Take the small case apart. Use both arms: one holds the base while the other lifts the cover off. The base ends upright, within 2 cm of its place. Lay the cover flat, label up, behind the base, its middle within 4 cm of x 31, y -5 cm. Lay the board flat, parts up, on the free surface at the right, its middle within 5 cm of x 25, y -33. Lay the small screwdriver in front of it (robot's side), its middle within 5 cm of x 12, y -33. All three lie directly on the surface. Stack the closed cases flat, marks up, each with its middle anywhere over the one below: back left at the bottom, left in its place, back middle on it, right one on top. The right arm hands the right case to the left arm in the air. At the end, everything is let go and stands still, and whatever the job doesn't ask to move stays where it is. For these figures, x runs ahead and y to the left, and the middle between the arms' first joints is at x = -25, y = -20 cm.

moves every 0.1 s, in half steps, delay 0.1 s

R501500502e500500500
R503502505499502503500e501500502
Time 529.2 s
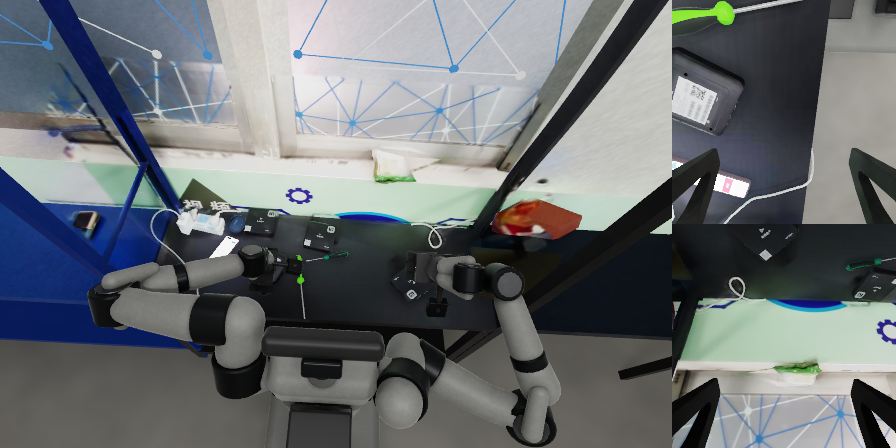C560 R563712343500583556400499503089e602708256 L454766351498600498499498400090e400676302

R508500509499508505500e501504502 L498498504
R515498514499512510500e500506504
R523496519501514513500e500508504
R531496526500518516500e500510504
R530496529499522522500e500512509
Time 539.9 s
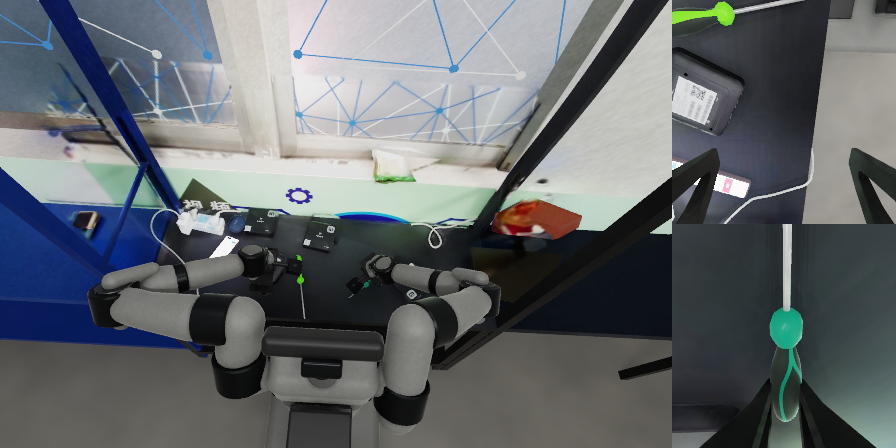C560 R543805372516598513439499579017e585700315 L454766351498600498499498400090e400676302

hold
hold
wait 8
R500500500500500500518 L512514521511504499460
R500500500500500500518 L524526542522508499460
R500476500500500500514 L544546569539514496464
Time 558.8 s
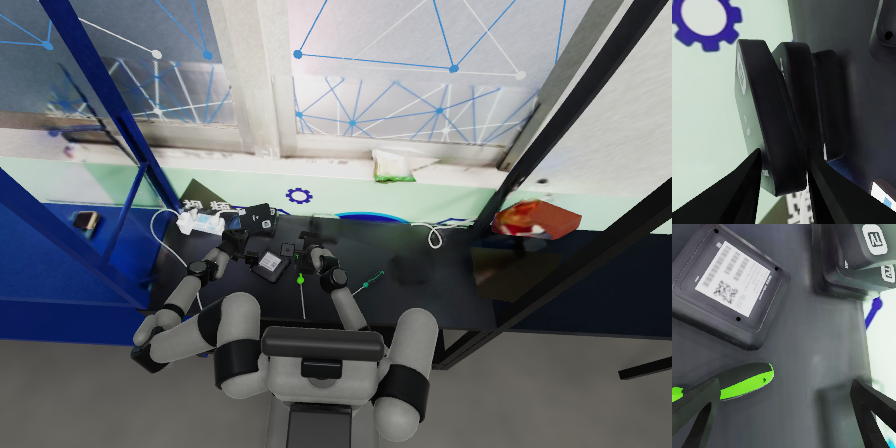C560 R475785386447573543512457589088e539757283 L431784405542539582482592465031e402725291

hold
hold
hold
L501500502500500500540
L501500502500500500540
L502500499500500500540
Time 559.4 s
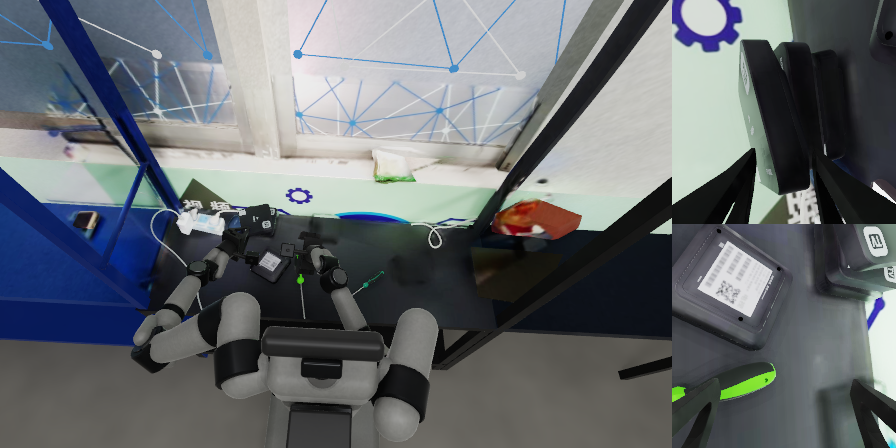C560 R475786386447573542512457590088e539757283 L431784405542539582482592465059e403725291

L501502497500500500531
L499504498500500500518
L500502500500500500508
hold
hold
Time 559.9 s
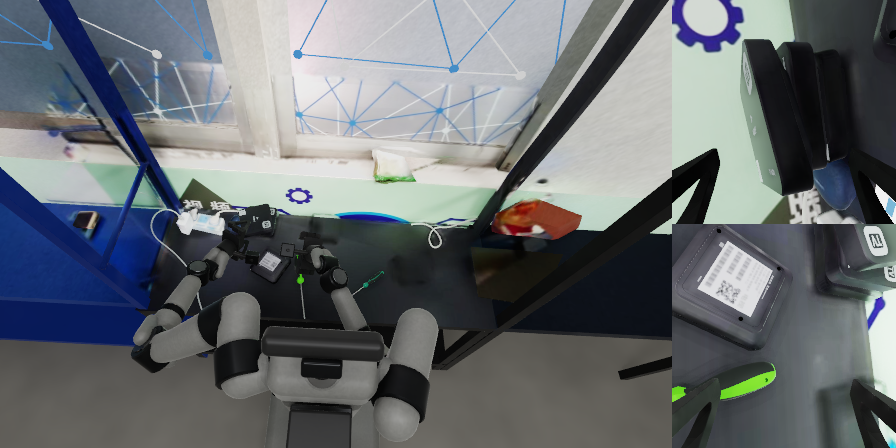C560 R475786386447573542512457590088e539757283 L431784405542539582482592465089e401723291

hold
L492494482
L482486464
L475486452488500491500
L471498445475500484500
L487508452464502477500
L494520462455502473500e490478499
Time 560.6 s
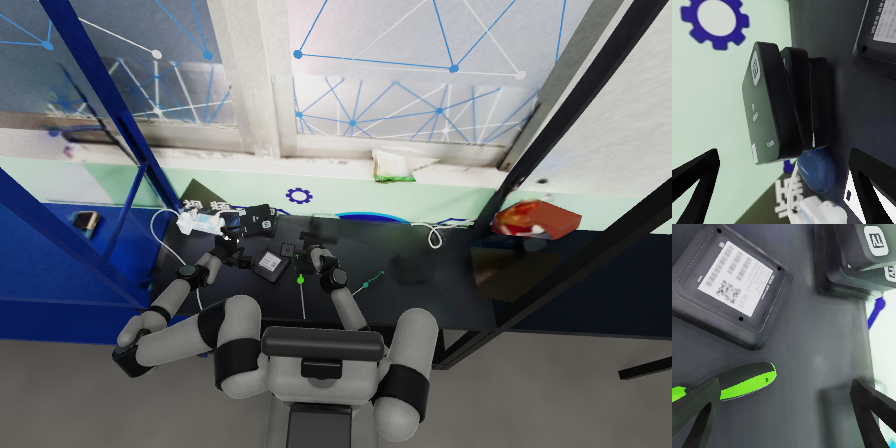C560 R475786386447573542512457590088e539757283 L427782395548545575493587452089e397716288

L498524469453502469500e499492505
L499522473454500468500
L502526471453500469500
L505516476456500467500
L503516477456500467500
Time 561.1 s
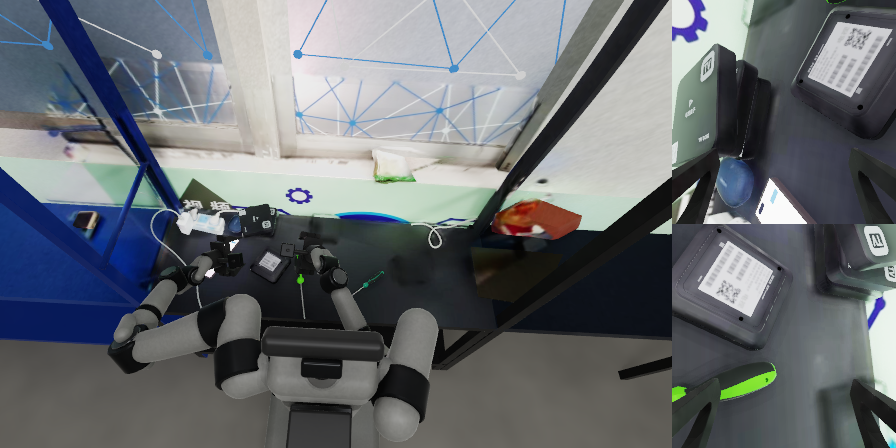C560 R475786386447573542512457590088e539757283 L428788387563557552515557420089e397715290

L506520474455502466500
L508518474455502466500
L507516475456500467500
L507514480463500471500
L504514484468500477500
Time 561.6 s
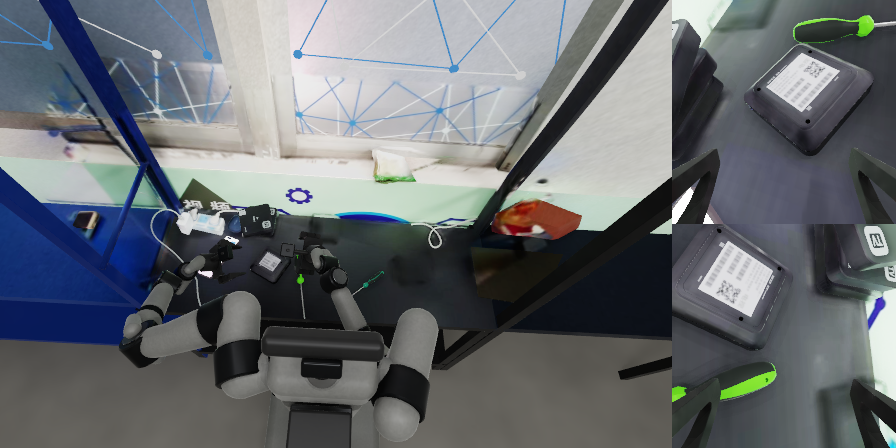C560 R475786386447573542512457590088e539757283 L428793380580552530525516405089e400718293

L506510487477500483500
L505506493484500488500
L502504496489500493500
L502502496493500495500
hold
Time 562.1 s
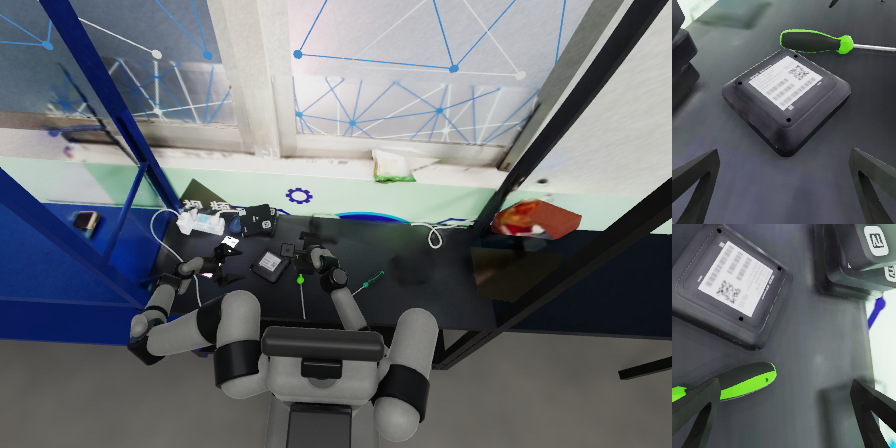C560 R475786386447573542512457590088e539757283 L429795377585548524526501404089e402721295

hold
hold
hold
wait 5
R495502503497502502500e496498505
R480502509492508507500e488496516
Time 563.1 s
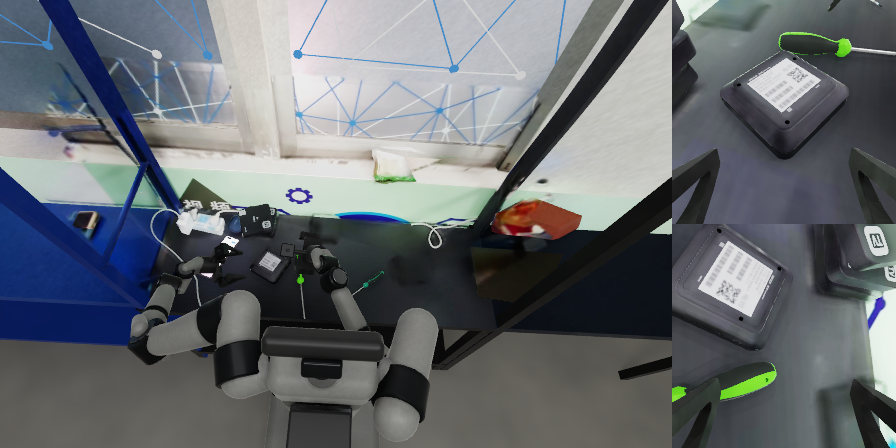C560 R475786386447573542513458590088e538757285 L429795377585547523526500403089e402721295

R462504517487516514500e479492532
R442500524484522516500e471486546
R434498526479526516500e464480558
R429498520476526511500e460474562
R433504508473524506500e458468563
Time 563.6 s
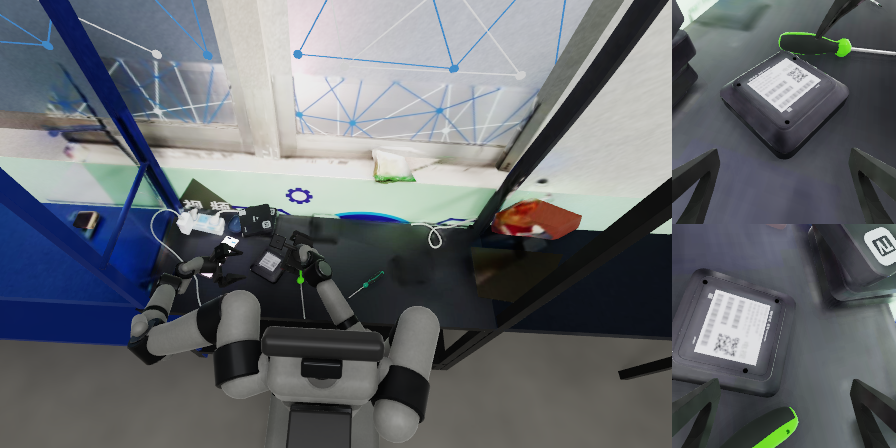C560 R461791388446576537536481591088e531753293 L429795377585547523526500403089e402721295

R438504496474522499500e459466561
R449504488475518493500e460464555
R459500484478514490500e467466547
R474498487484510488500e475470537
R485494495493506492500e485482522
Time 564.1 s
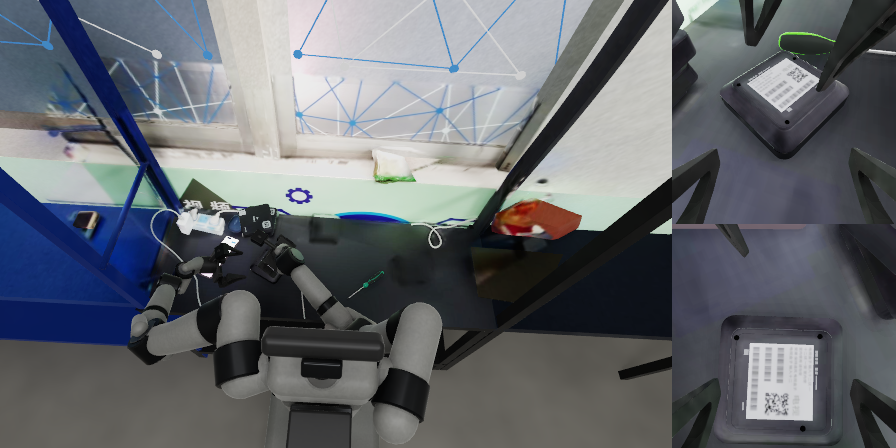C560 R449794383455586525549501587088e523746305 L429795377585547523526500403089e402721295

R497492502e496492509
R503498505
R502498503
R503498505
R503498505
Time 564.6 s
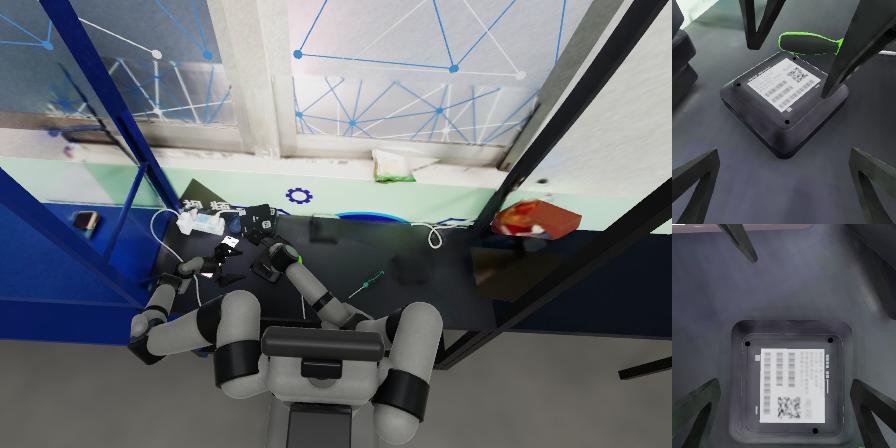C560 R448793382456586525550501587088e521745307 L429795377585547523526500403089e402721295

hold
hold
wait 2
R502508503 L515520505
R504516507 L528538509
R506520506 L541536511
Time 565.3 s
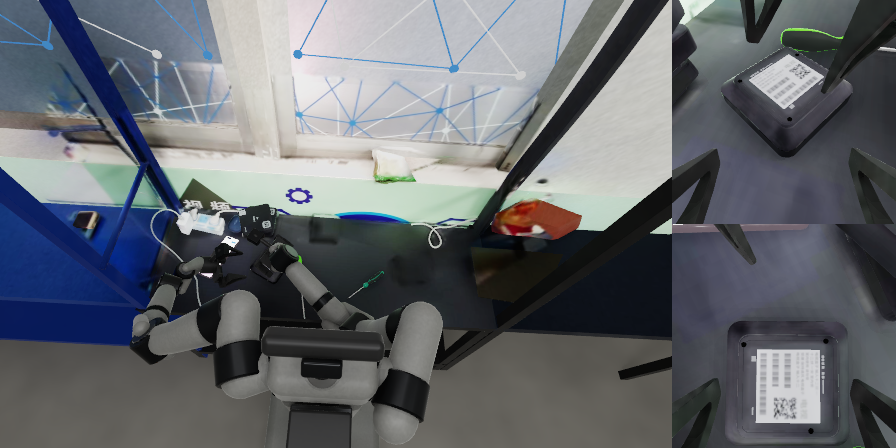C560 R448794383457586525550500587088e521744307 L431798378585548523526499404089e403723296

R506520506 L539526512
R502518503 L526518513
R503518501 L521512513
R500514500 L520510514
R499516498 L519512512
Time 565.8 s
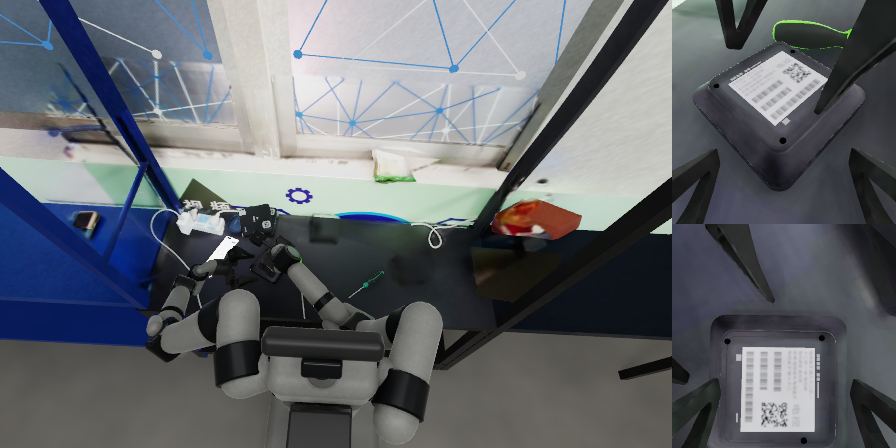C560 R450798384457587526550499587088e521745307 L438804379586547522525499403089e408728298

R499510498 L512508509
R500510496 L504502507
R501510495 L497500506
R501510495 L497500506
R501510495 L497500506
R501510495 L499500505
R501508495
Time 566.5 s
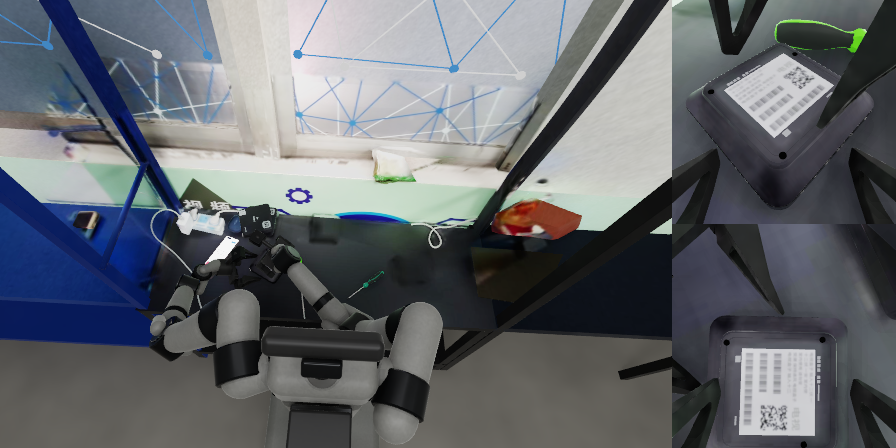C560 R449798385456586526550499587088e521745307 L440805380585547522526499403089e409729298

R502506496
R502506496
R502494496
R502482496
R502474499
R498466501
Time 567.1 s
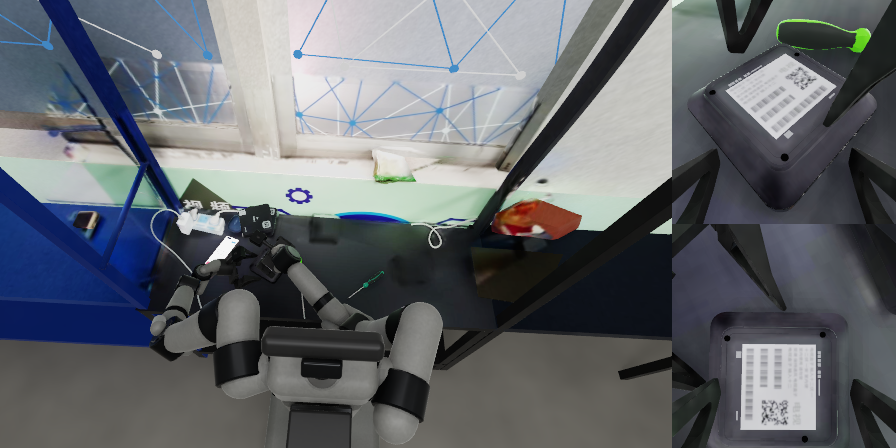C560 R450797384457587525551500586088e521745307 L440805380585547523526499403089e409729298

R499472505
R500482507
R499492503
R501494502
R499492503
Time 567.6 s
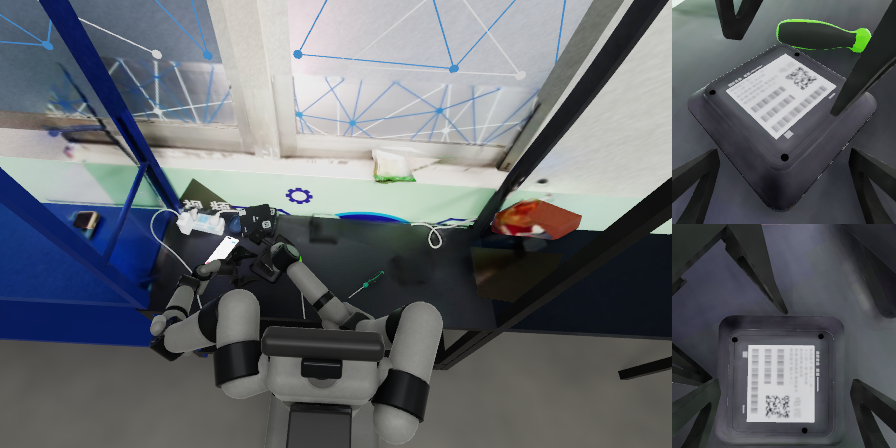C560 R449795384457587525551500586088e521744307 L440805380585547523526499403089e409729298

R499492503
R498494501
hold
hold
hold
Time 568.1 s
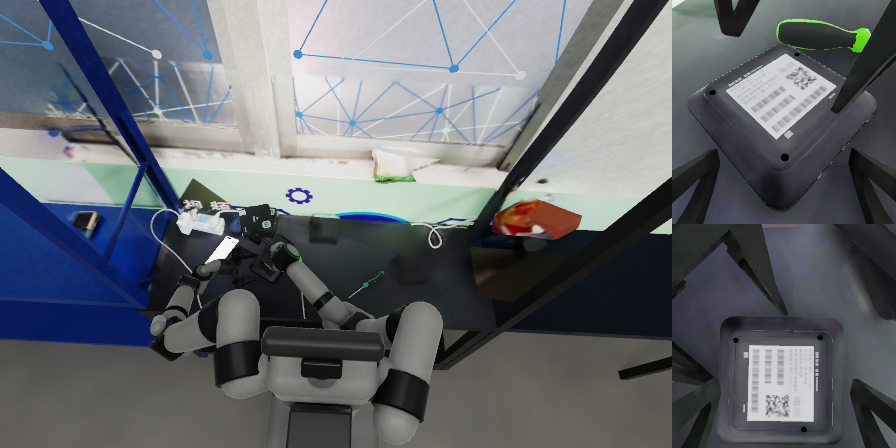C560 R449794384457586525550500586088e521744308 L440805380585547523526499403089e409729298

R498506501
R494514501
R494516501
R495512503
R499510505
R499512503
R499514503
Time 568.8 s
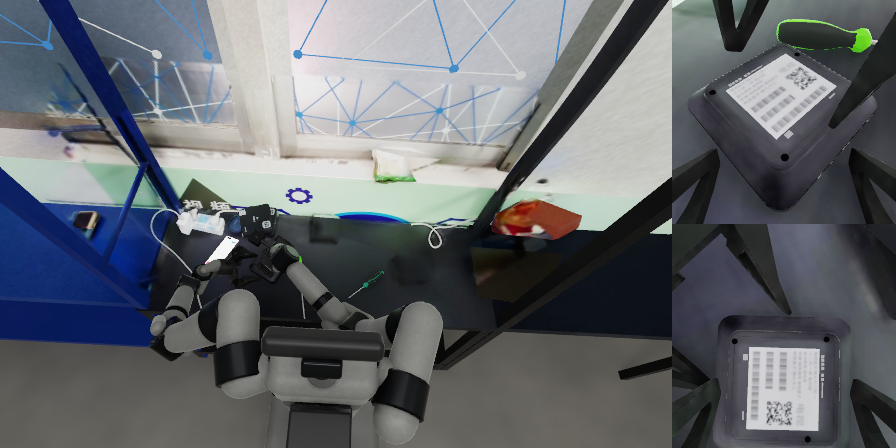C560 R449797384457587525549500587088e521744308 L440805380585547523526499403089e409729298

R498514501
R497508502
R497502502
R498498504
R498498504
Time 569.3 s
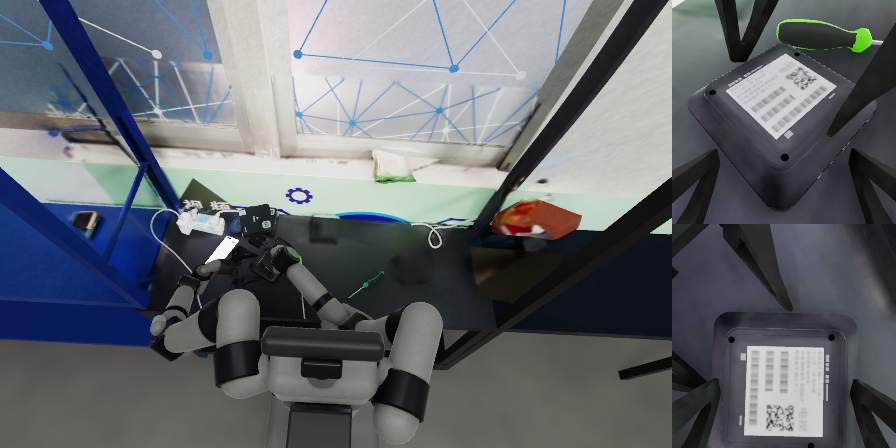C560 R449799384457587525549500587088e520744307 L440805380585547523526499403089e409729298

hold
hold
hold
hold
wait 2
R500502500502502499481 L500500500500500500484
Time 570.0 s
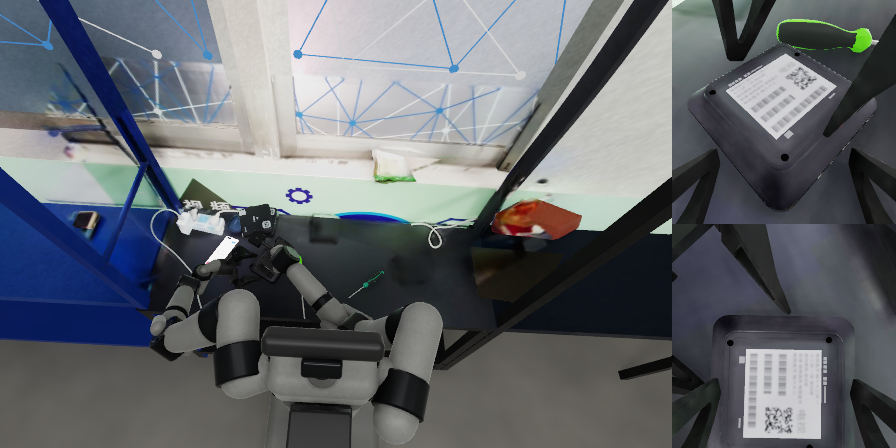C560 R449799384457586525550500587088e520745307 L440805380585547523526499403089e409729299

R500502500502502499481 L500500500500500500484
R500500500500500500488 L502500499499502498491
R501502497500500500489
R502502499500500500489 L505500497
hold
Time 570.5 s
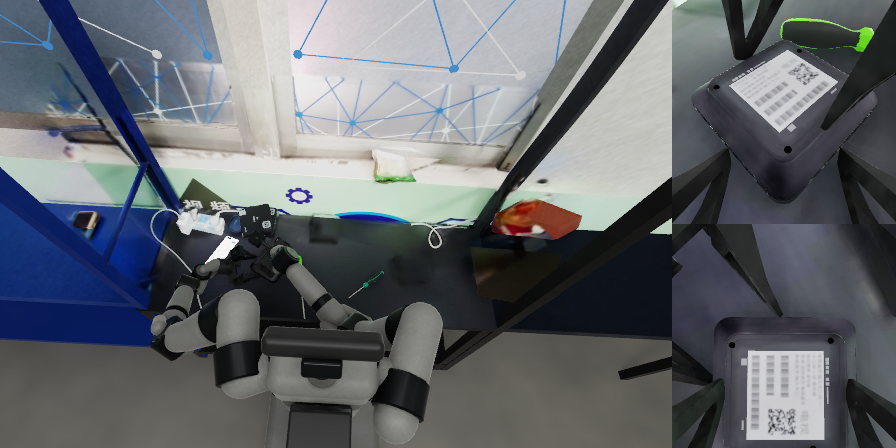C560 R449799384457586526551499586082e520745307 L439805381585547523527499404074e409729299

R489498497
R480496493
R483498494
R490498494 L503498498
R493498495 L506498499
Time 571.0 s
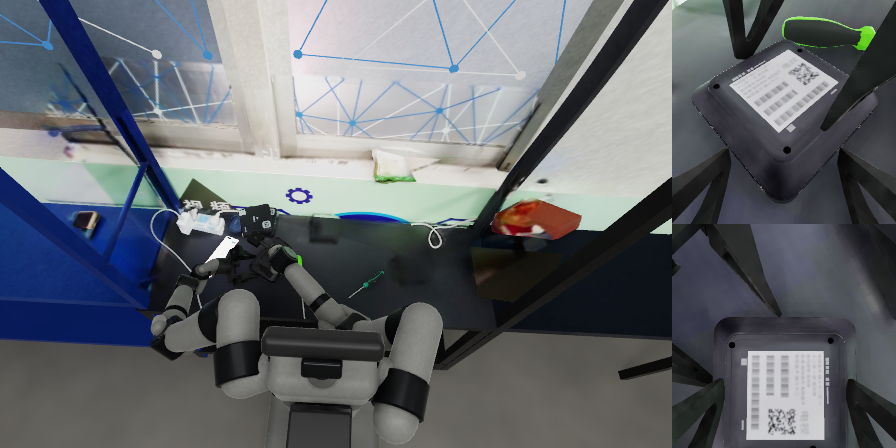C560 R448799385458587527551498586082e519744307 L438805381585547524527499404074e409729299

R493498495 L506498499
R492498493 L506498499
R492498493 L506498499
R493500495 L506498499
R493498495 L506498499
R493486495 L504498500
R493474495 L504498500
R491464496 L504500500
R489458497
R491450500500496504490 L499500505
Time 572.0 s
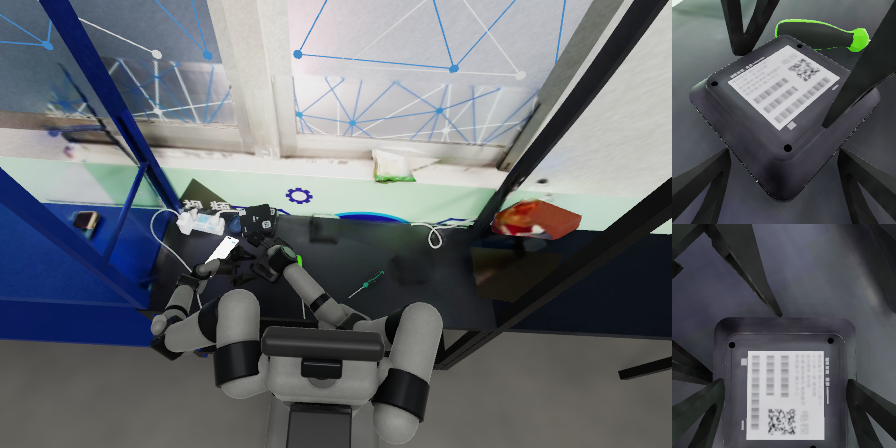C560 R449796383460588527553498585082e519744307 L439805380586547521525499403074e409729299

R497446502500496504490 L499500505
R513462506 L498500504
R532484512 L497502502
R532504507 L491502500
R520506502 L492502502
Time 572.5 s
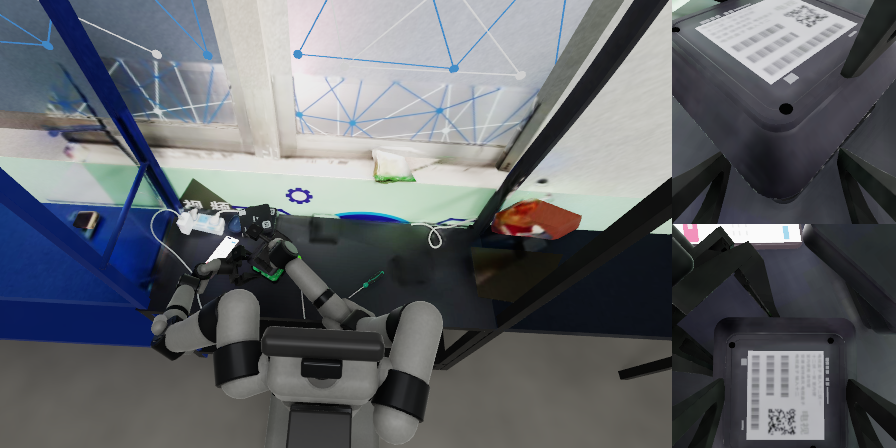C560 R450788384457586526550499586082e522743309 L440804381586546522525499403073e409730299

R506498503 L494500501
R505494504 L496500500
R505496504 L496500500
R505496504
R504498502
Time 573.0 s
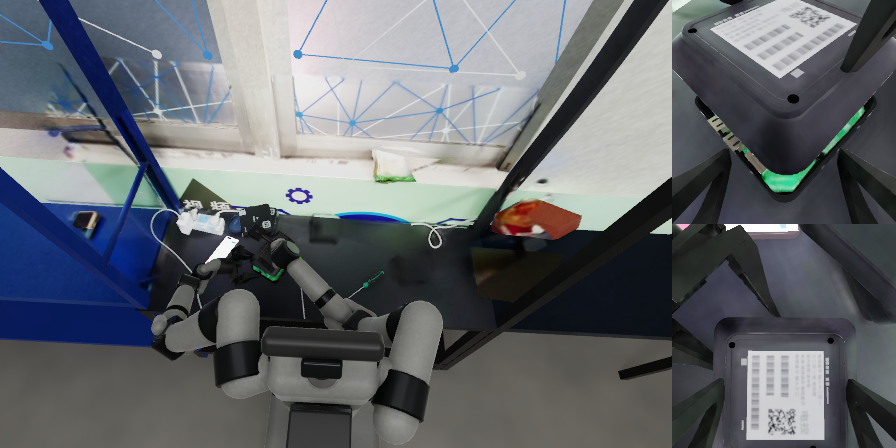C560 R450788384457586526550499586082e523744309 L440804381586546522526499403073e409730299

hold
hold
hold
hold
hold
R522500510500504500490 L499502498500500500517
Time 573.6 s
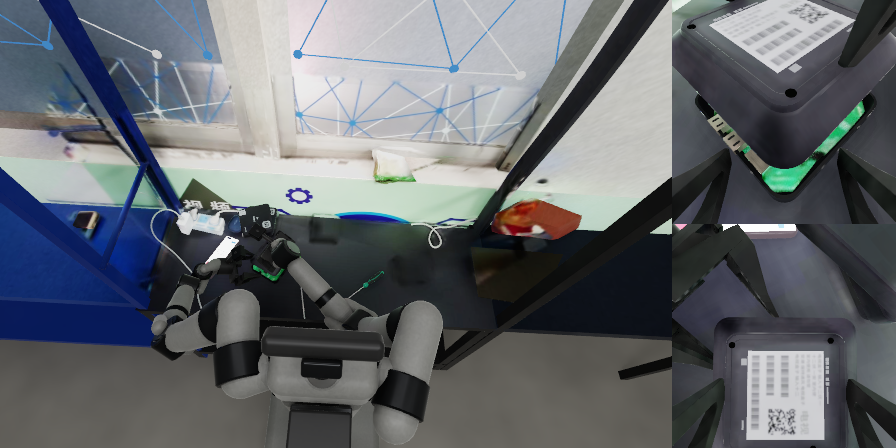C560 R451788385457586526550499586082e524744309 L440804381586546522526499403073e409729299

R545500523500508500490 L500500500500500500517
R579502542502516499490 L483486494500500500510
R599502552502520499490 L464472489
R597504573500524500490 L439454477500496504500
R584502590499526498490 L430446466497494506500
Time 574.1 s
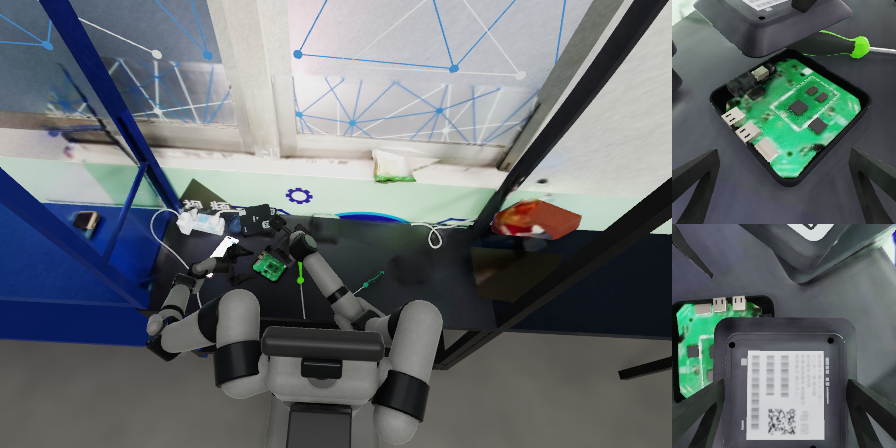C560 R471788397461586532564499577082e528744311 L434798380586546524527501404089e405724296

R547504595502522499490 L426450459496488509500
R516498597505518501490 L434456453495482512500
R489514566504510502490 L455470457494486510500
R475530537504504500490 L465480467495492507500
R467538514 L483488487
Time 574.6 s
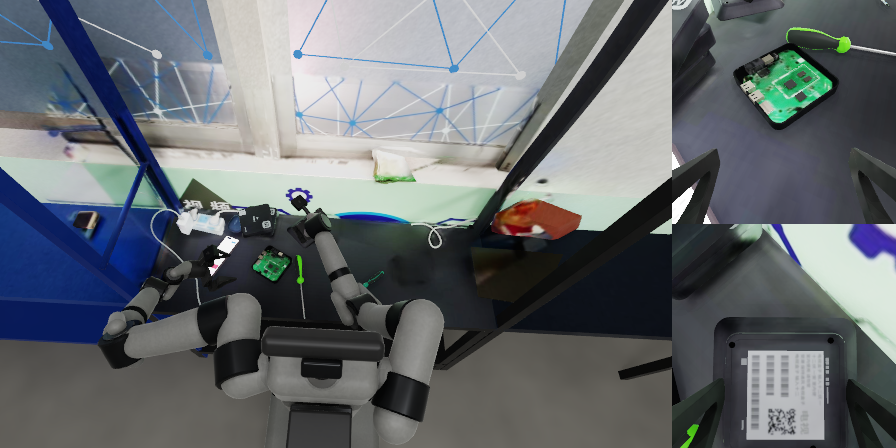C560 R478794415466586538574499567082e522737319 L419787372578553533538500408089e394706290

R469538506 L500498491
R482528505 L503502498
R489520504 L506502499
R493512508 L503500498
R495510507 L503500498
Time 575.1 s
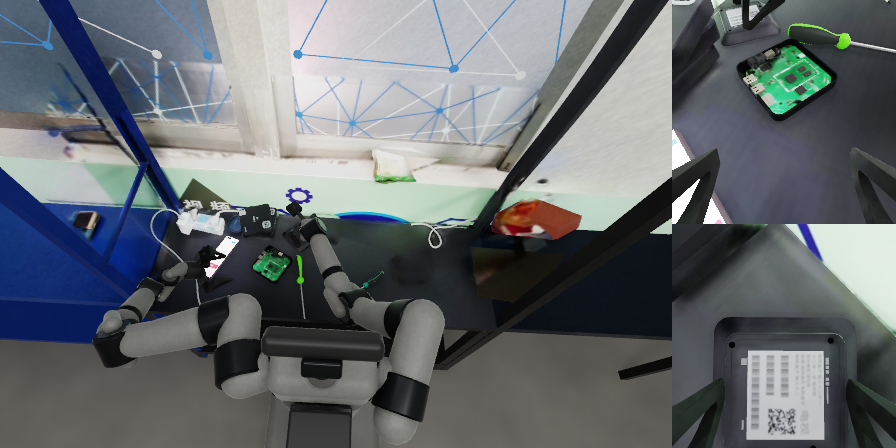C560 R475803415466586537574500567082e518734321 L419787371578554532538500408089e393703289

R493506504 L504500500
R496502500e504492507
R497502499
hold
R503504501
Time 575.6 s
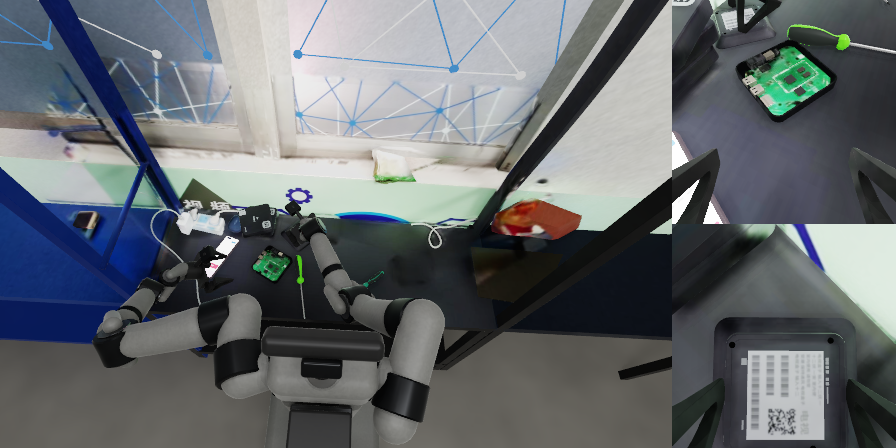C560 R473803416464586538574501567082e518732322 L419787371578553532538500408089e393703289

R503504501
hold
hold
hold
R497500499500500500514
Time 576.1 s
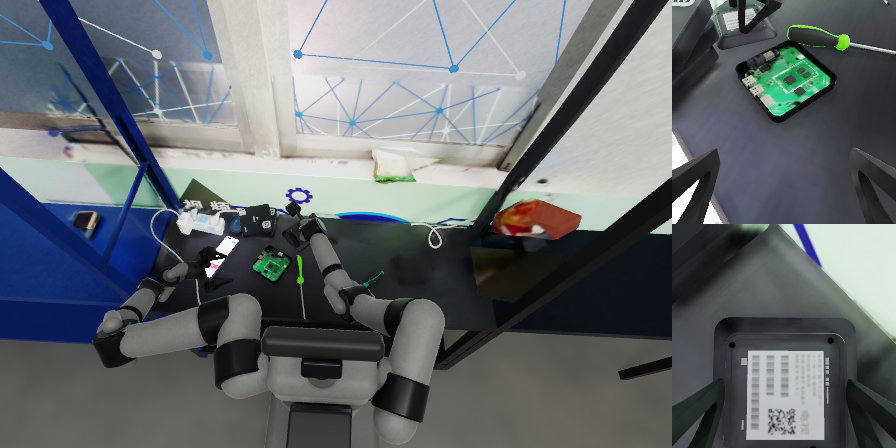C560 R474803416466586538574500567082e519732323 L419787371578553532538500408089e393703289

R499500498500500500509
R500500500500500500507
hold
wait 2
R494480506
R490460510
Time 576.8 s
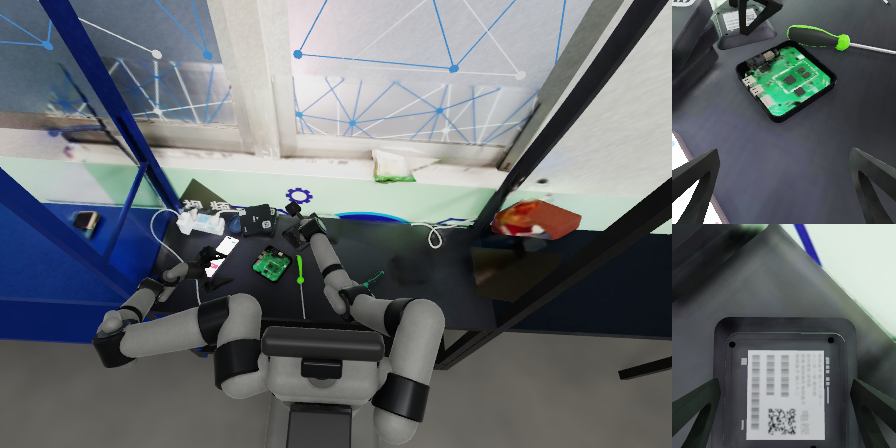C560 R474803416466586538574499567089e519733322 L419787371578553532538500408089e393703289

R483442498504496502500
R476428486508490507500
R457482437515474514500
R450552393520462519500
R435584367510460513500
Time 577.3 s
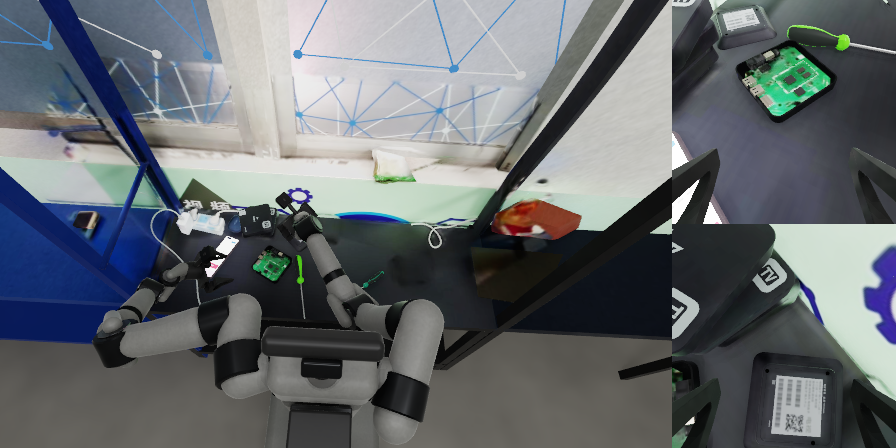C560 R463789410452575545561492579089e522739316 L419787371578553532538500408089e393703289

R427560376504466507500
R409484430495480499500
R407436475484494488500
R429426504484502488500
R446432515489504493500
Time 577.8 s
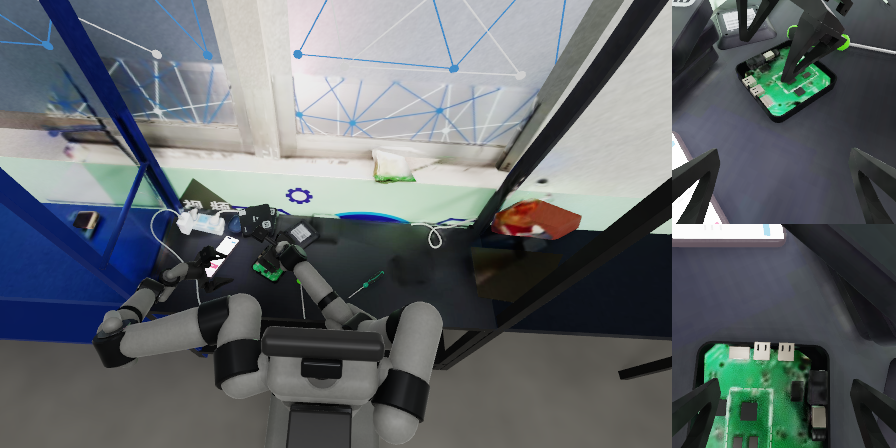C560 R444791391450581531549498587089e521744309 L419787371578553532538500408089e393703289

R478470506492504493500
R493494500
hold
R502504496
hold
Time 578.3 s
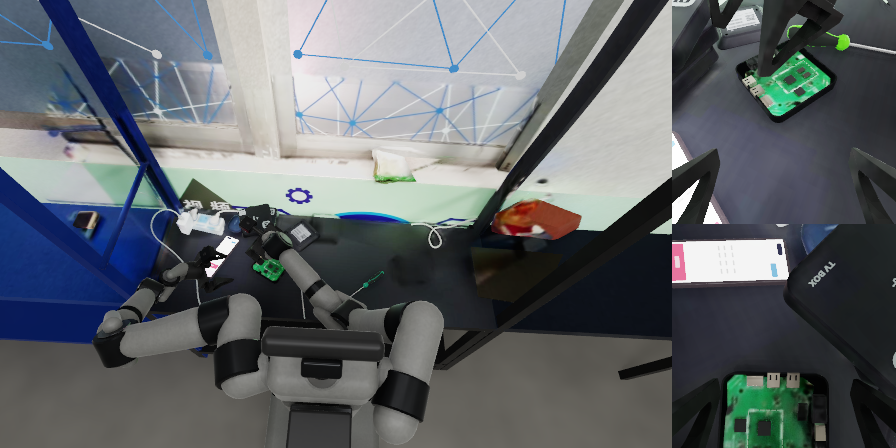C560 R441787392453583529551499586089e515738314 L419787371578553532538500408089e393703289

hold
hold
hold
R500500500500500500460
R500500500500500500460
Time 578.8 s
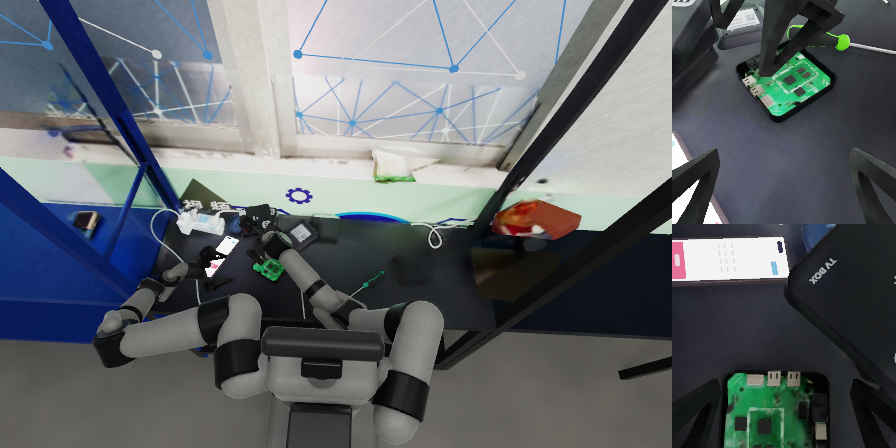C560 R441788392453584529551499586074e515738314 L419787371578553532538500408089e393703289

R500500500500500500471
R500500500500500500491
hold
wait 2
R500522500
R498546501
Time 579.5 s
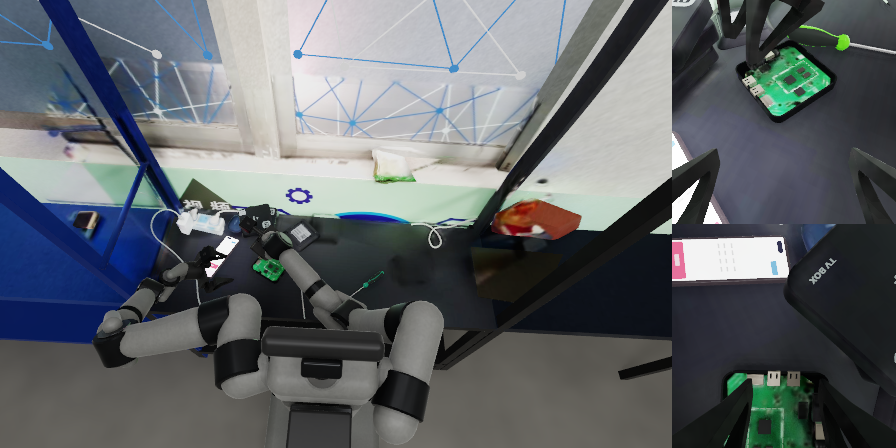C560 R441788392453584528551499586044e515738313 L419787371578553532538500408089e393703289

R499562498
R498558497
R497536502
R495522503
R493514504
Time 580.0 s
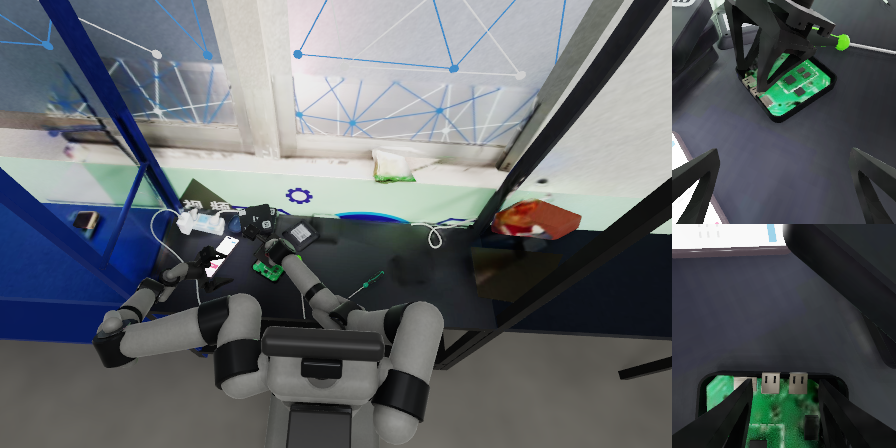C560 R442801392453584528551500586044e514738313 L419787371578553532538500408089e393703289

R497514502
R498508501
hold
R497500502
R497500502
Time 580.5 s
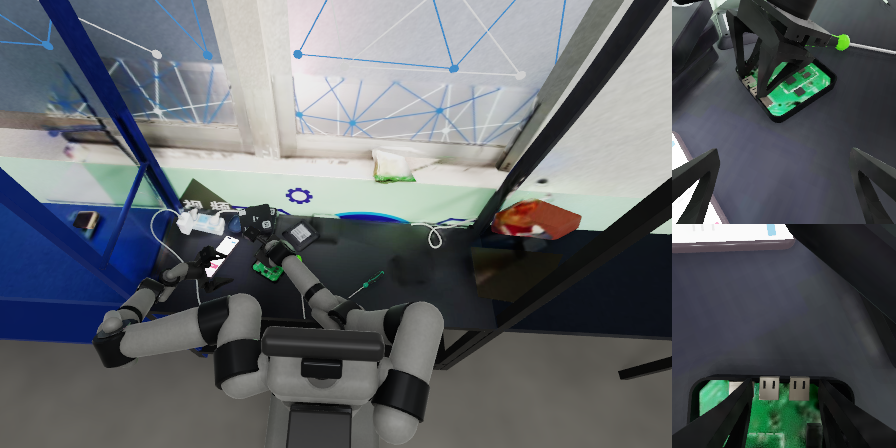C560 R442803392453584528551500586044e513738313 L419787371578553532538500408089e393703289

hold
hold
hold
R500500500500500500477
R500502500500500500477
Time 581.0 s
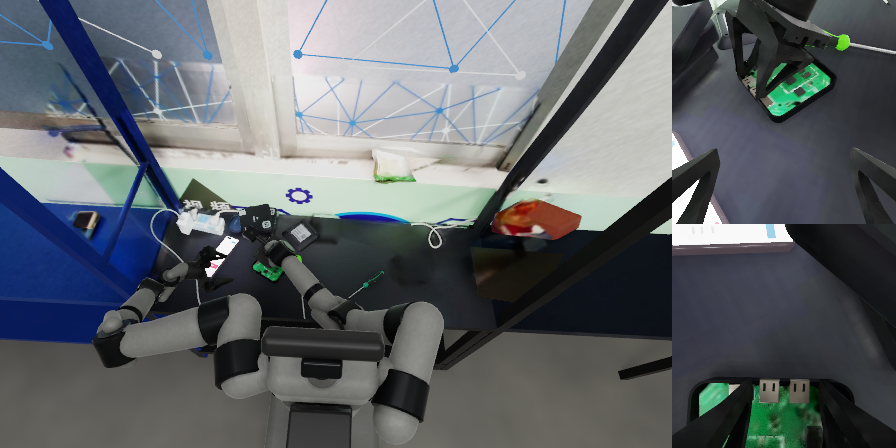C560 R441803392453584528551499586033e513738313 L419787371578553532538500408089e393703289

R500502500500500500489
R500502500500500500490
R500502500500500500490
hold
R500492500
R502482499
R502454499
R499432498
R534436503
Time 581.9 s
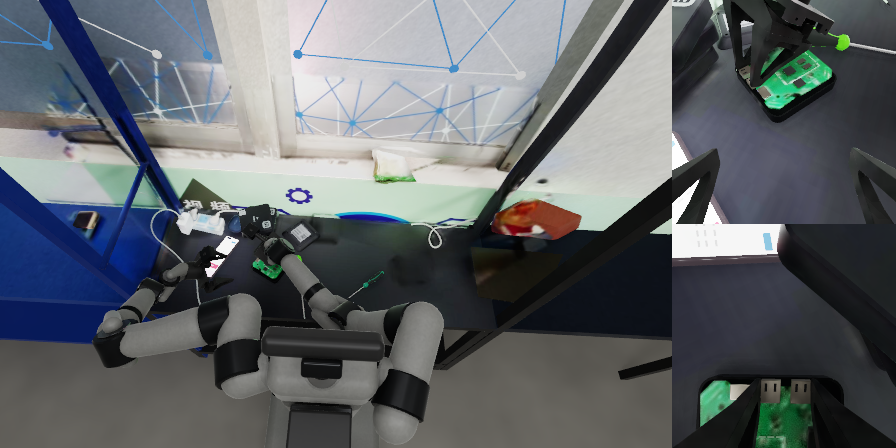C560 R441795392453584529552499586033e517739313 L419787371578553532538500408089e393703289

R572446514
R613480521
R629504516
R640514519
R637510518
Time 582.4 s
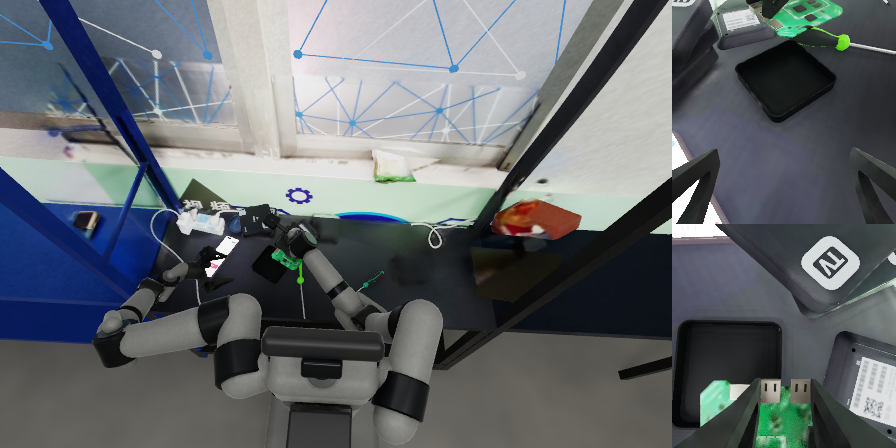C560 R467789397453583529552500586033e533743312 L419787371578553532538500408089e393703289

R629502521
R628498522
R628500522
R628500519
R626500518
